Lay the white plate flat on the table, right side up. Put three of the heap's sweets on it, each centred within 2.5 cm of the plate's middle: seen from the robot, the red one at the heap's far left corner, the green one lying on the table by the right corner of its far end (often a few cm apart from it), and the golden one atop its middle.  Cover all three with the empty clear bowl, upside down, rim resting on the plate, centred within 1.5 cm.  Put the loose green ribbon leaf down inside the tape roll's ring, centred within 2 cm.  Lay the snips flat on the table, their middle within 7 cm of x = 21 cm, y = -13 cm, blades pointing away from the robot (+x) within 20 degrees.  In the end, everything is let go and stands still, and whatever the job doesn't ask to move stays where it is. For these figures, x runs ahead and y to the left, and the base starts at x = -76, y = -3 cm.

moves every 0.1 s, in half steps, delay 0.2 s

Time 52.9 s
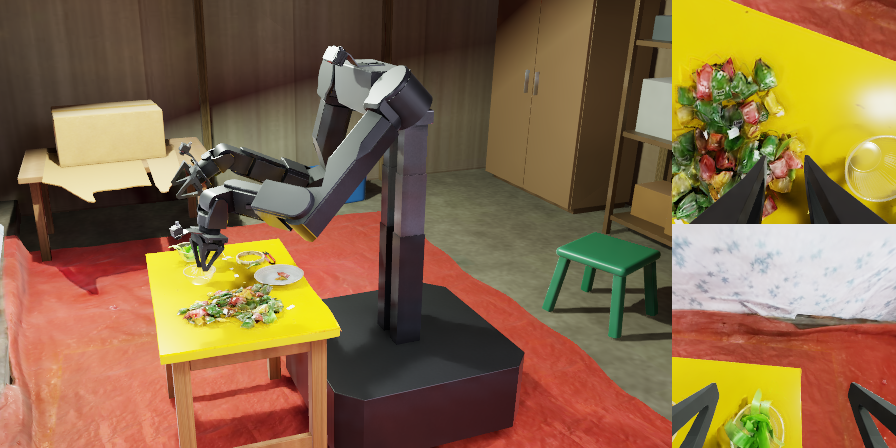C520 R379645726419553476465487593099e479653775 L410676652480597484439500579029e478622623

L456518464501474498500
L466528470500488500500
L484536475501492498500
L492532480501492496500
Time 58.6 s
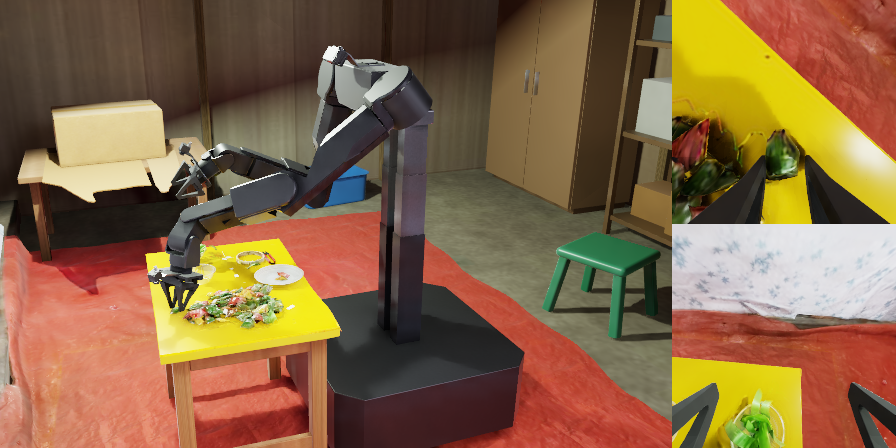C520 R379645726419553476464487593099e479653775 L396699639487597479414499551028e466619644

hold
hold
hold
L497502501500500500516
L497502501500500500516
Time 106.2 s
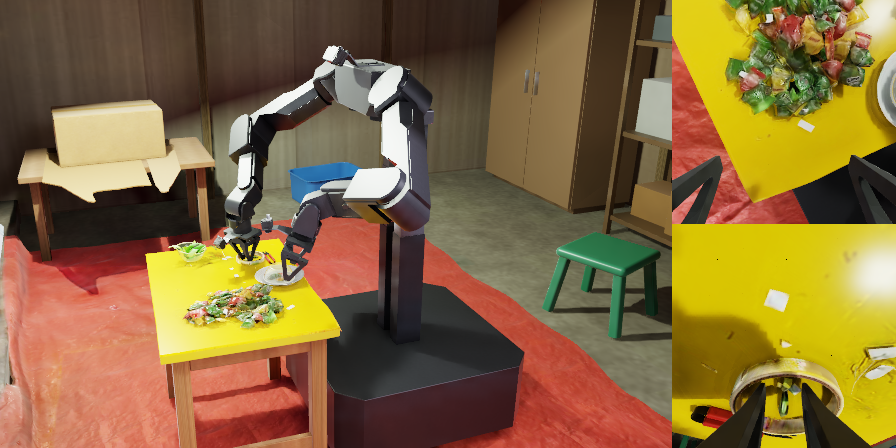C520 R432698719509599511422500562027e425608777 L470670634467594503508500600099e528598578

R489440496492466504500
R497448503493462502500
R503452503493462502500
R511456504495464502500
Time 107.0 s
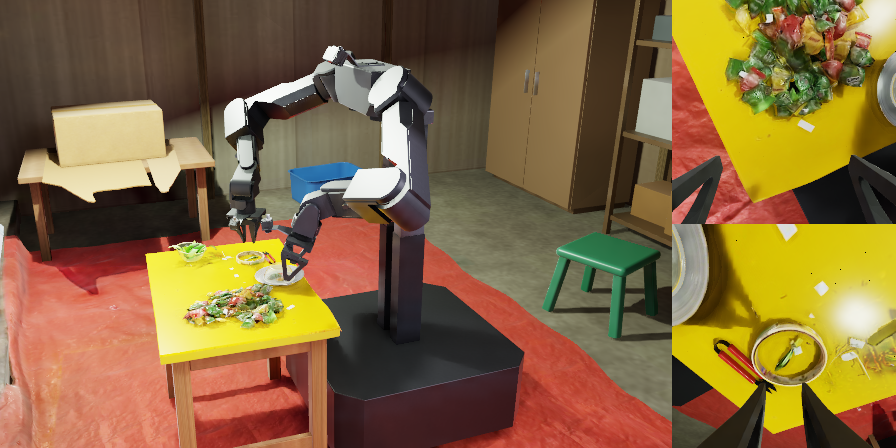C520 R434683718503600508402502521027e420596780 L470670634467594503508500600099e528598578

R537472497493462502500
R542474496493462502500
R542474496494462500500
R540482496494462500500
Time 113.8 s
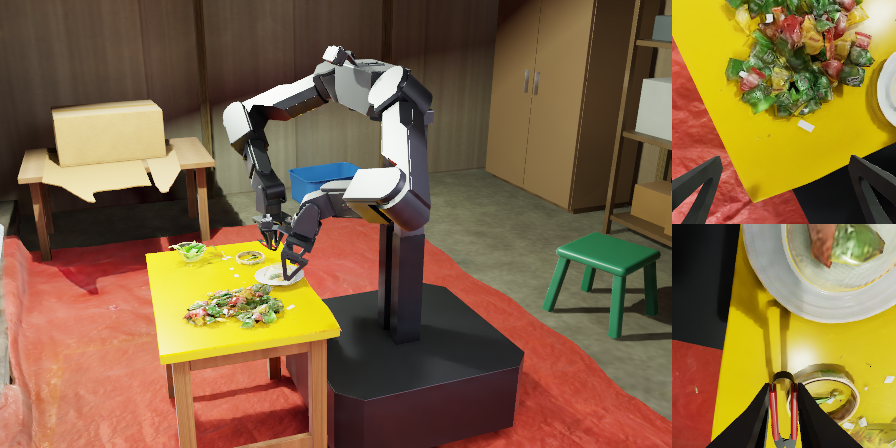C520 R451687716501600501420501440020e420598774 L470670634467594503508500600099e528598578

R436500455499468504500
R430498453500468506500
R428498454499468508500
R438502460500468504500
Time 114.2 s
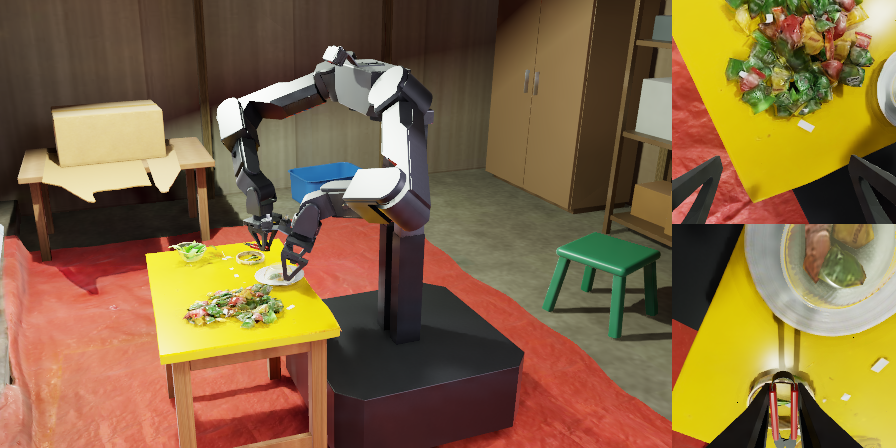C520 R445686709503600500440502420020e417593766 L470670634467594503508500600099e528598578

R437502462500468504500e496486454
R436500459500468506500e498488454
R440498456499472504500
R438494453499468504500
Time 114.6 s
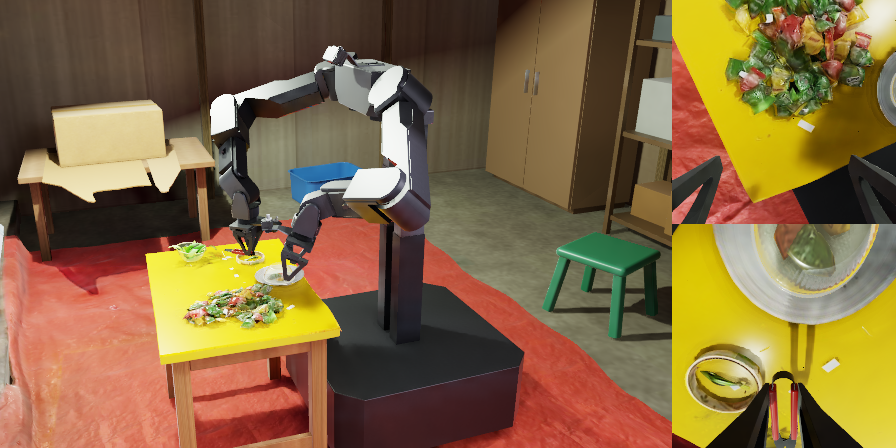C520 R435686702501600501464501407021e415588755 L470670634467594503508500600099e528598578

R436494455499468504500
R438496460500468504500
R442500466502468505500
R445500464502468505500e507490453
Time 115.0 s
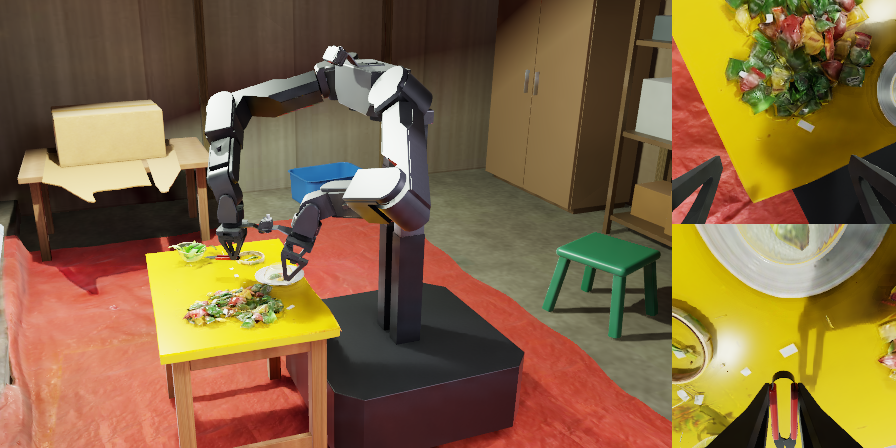C520 R425686693502600499489499401021e415585744 L470670634467594503508500600099e528598578

R457518473500466504500e508508467
R478534483498472499500
R491532501502482501500
R500530506504490501500e506532502
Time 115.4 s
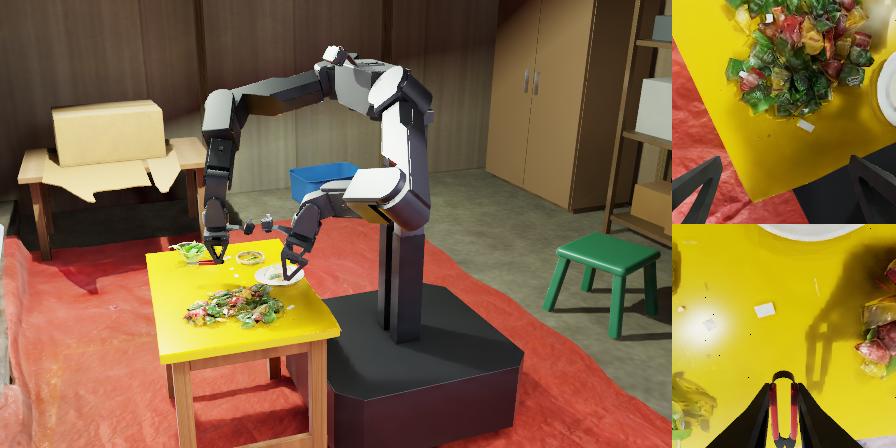C520 R415687686500600499515499401021e416582735 L470670634467594503508500600099e528598578

R499530502500492500500e504540512
R511534500498498495500
R499526508
R492518505500498500500
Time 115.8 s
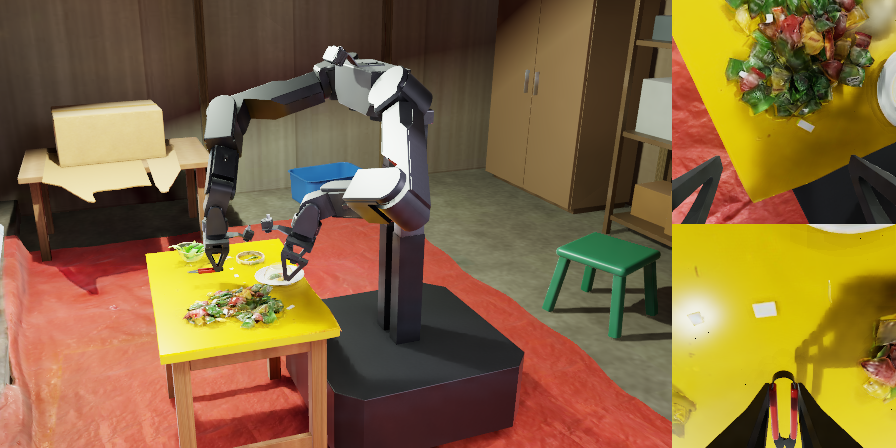C520 R416692685500600500525500403021e418586733 L470670634467594503508500600099e528598578

R493514506e503526516
R500512506e502530518
R510512502497504497500
R499508508
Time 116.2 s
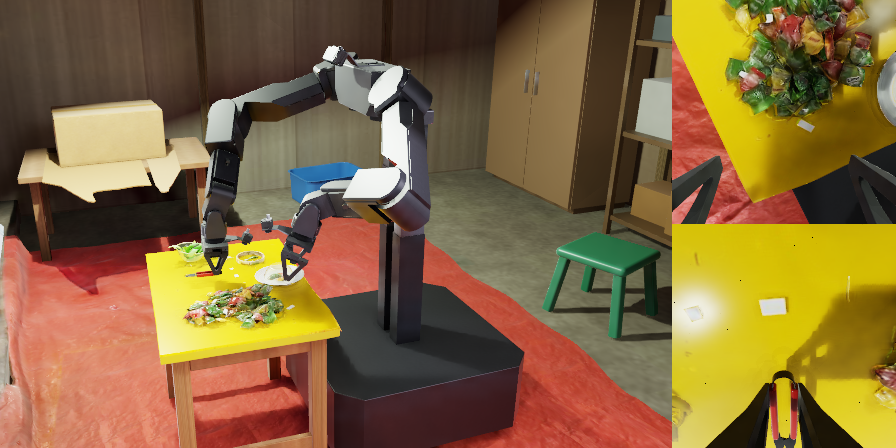C520 R414695686498600500528501404021e418589734 L470670634467594503508500600099e528598578

R495504507
R498504506
R498510506
R498516506e503526514
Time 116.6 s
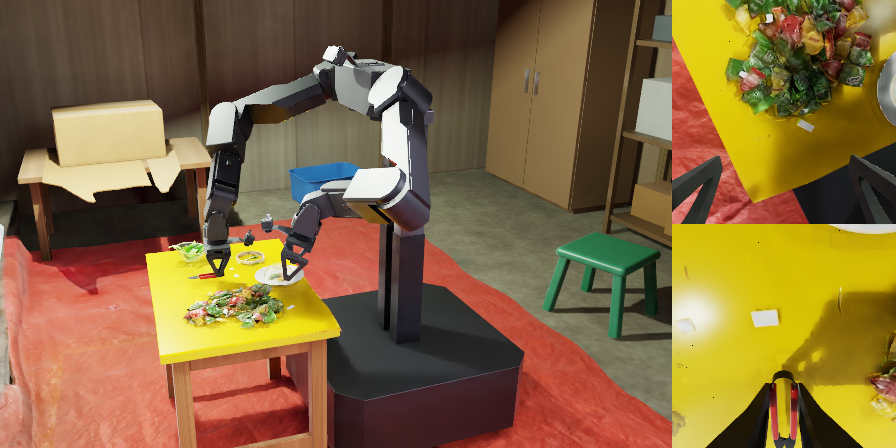C520 R416695685499600500528500404021e419592735 L470670634467594503508500600099e528598578

R497518507e505530515
R503516510501506496500
R494508511
R490502505
R494502504
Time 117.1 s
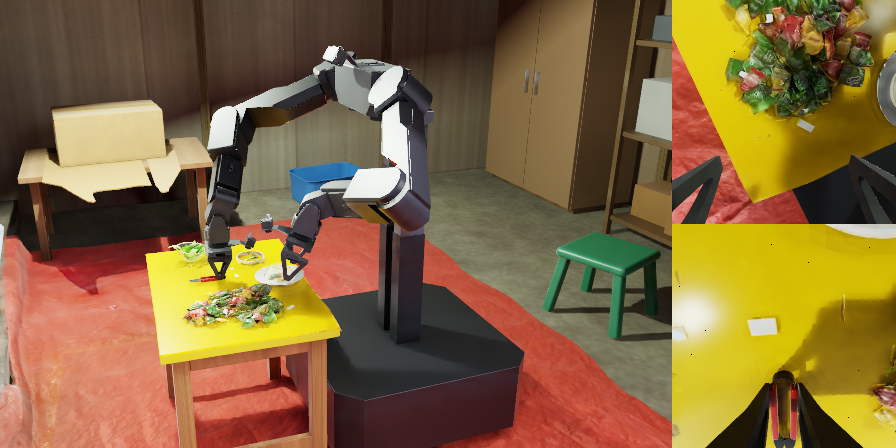C520 R416698686500600500528500404021e419595736 L470670634467594503508500600099e528598578

R494502504
R495502502
R495502502
R497502503
R499502504
R499502504
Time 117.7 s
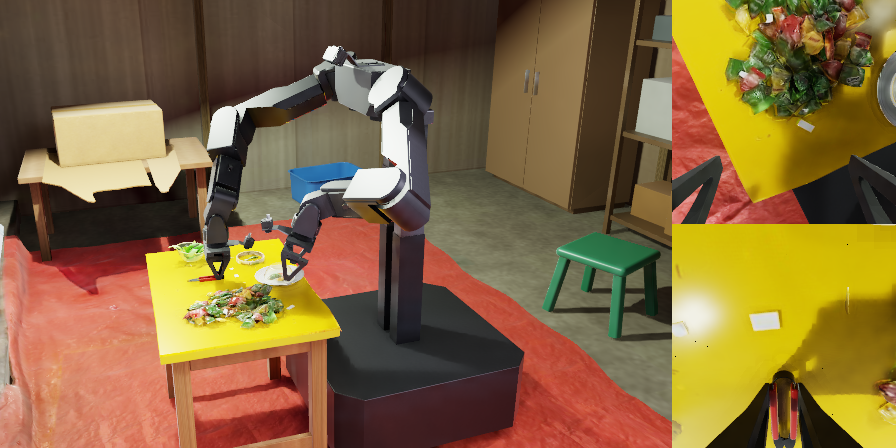C520 R415698686499600500527500404021e419595736 L470670634467594503508500600099e528598578

hold
hold
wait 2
R502502501498500499525
R502502501500500500525
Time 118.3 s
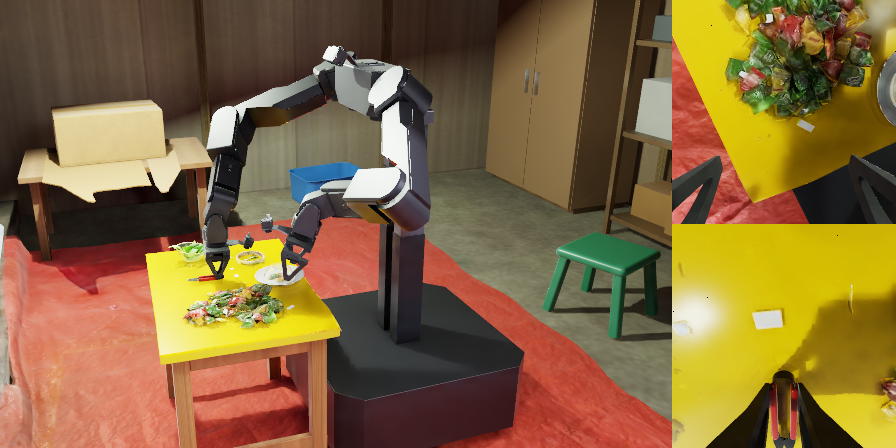C520 R415698686499600500527500404020e419594736 L470670634467594503508500600099e528598578

R501504503500500500516
R503504497
R503504499
R503504499
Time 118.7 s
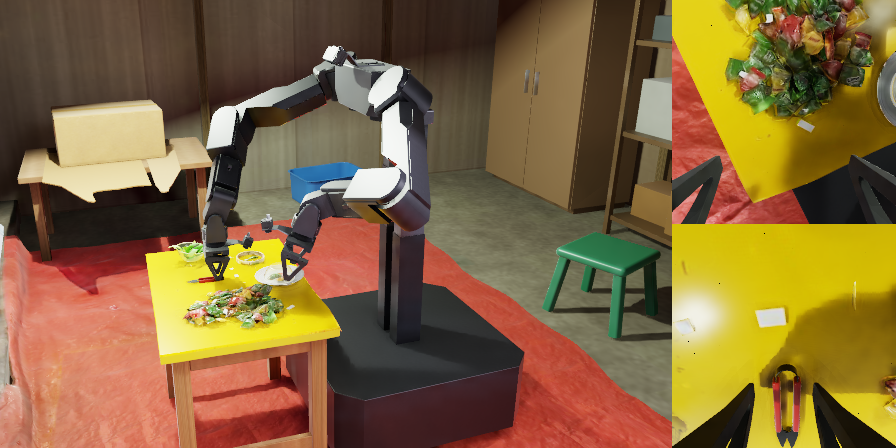C520 R414697687499600500526501403044e419594737 L470670634467594503508500600099e528598578

R503504499
R503478499
R503452499
R501420496
R486394491
R487404489
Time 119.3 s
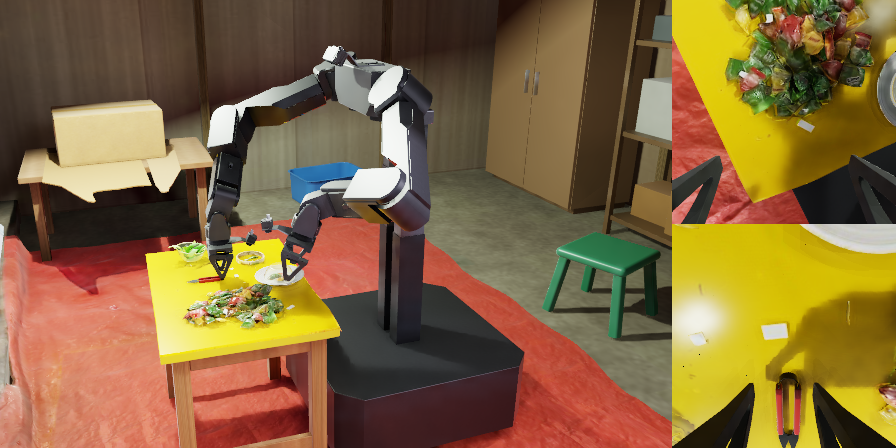C520 R417694688501600502526502403044e418592738 L470670634467594503508500600099e528598578

R497426490
R502462494
R499484497
R494492500
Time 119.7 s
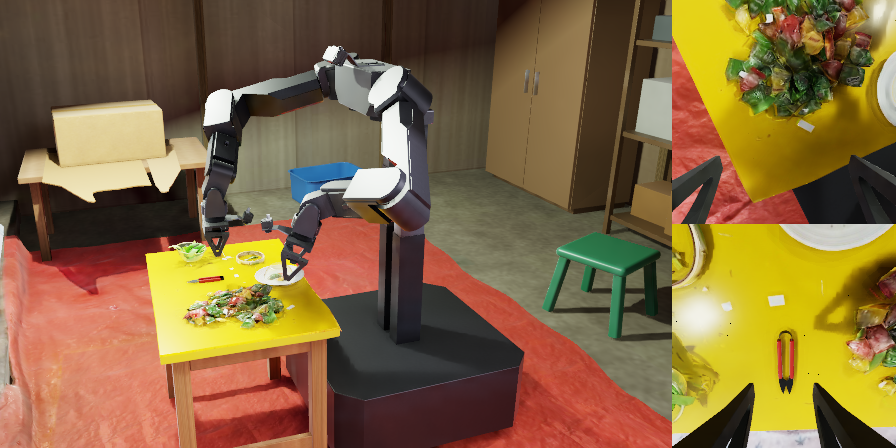C520 R416679687500600501526501403044e415583741 L470670634467594503508500600099e528598578

R494492500
R494492500
R494492498
R494494498
R496496499
hold
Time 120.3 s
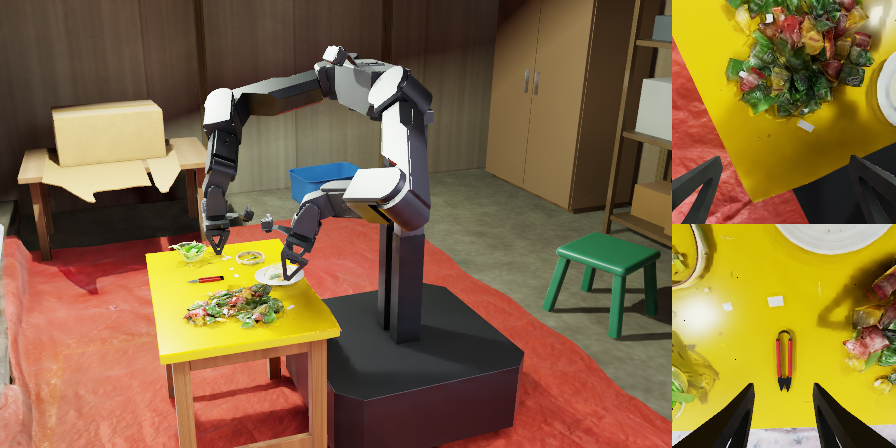C520 R416678686500600500527500404044e415582742 L470670634467594503508500600099e528598578

hold
hold
hold
hold
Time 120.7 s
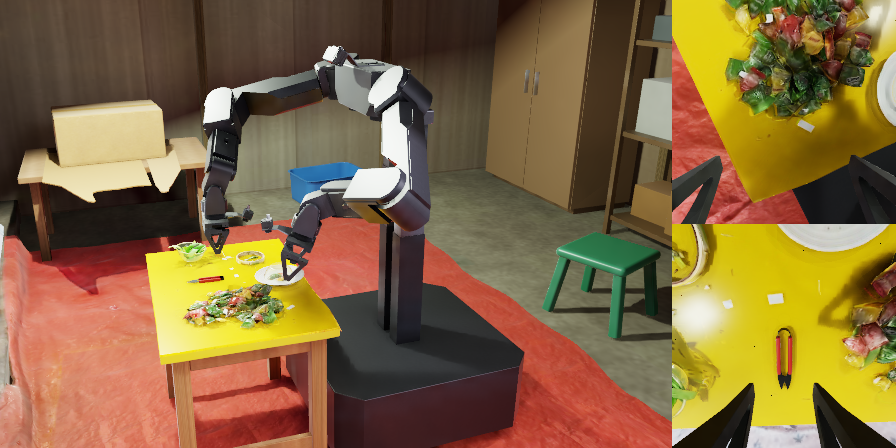C520 R415677686499600500527500404044e415581742 L470670634467594503508500600099e528598578

hold
hold
hold
hold
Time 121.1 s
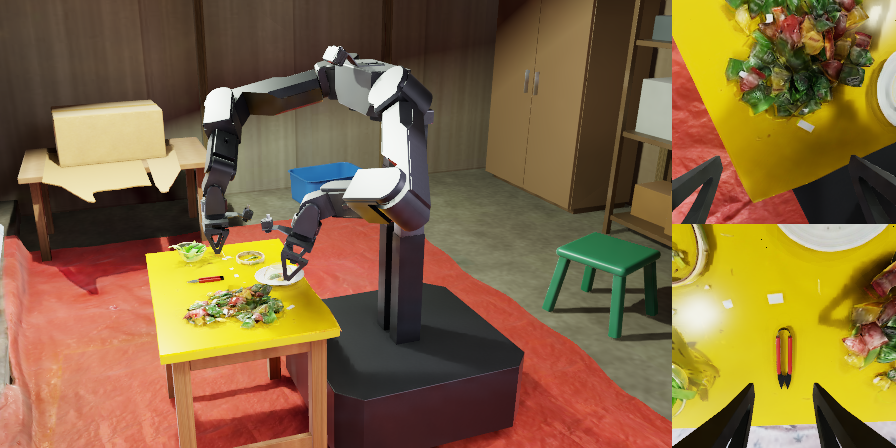C520 R415677686499600500527500404044e415581742 L470670634467594503508500600099e528598578

hold
hold
hold
hold
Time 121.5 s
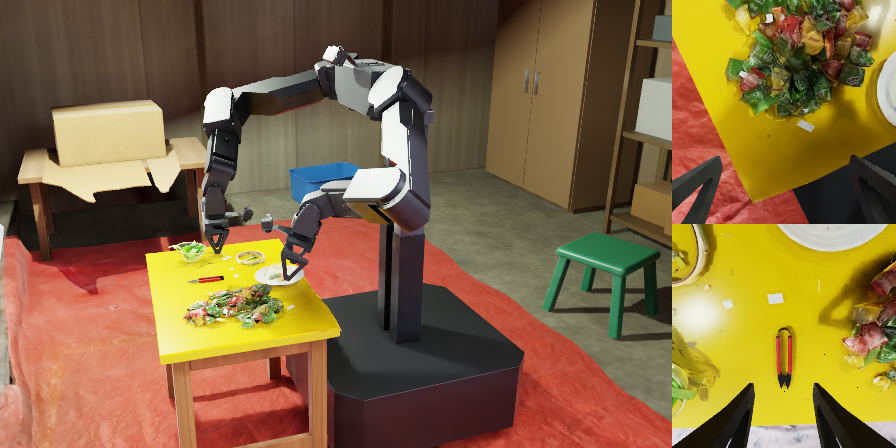C520 R415677686499600500527500404044e415581742 L470670634467594503508500600099e528598578

done
